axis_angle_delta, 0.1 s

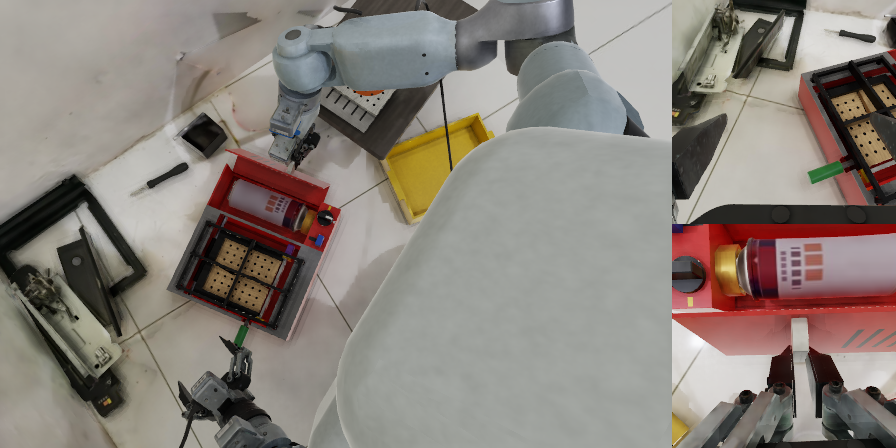R 373 -209 120, -6 31 -95, 98 18 0, 10. L 294 200 228, 79 -15 -59, -17 -99 3, 101. Camera 113 39 1200, 11 -17 -98, -85 -53 0

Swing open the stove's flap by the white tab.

right position: 0.1 -0.6 -0.4; rotation: 0.74 -0.01 0.68 0.4; gripper: 0.5
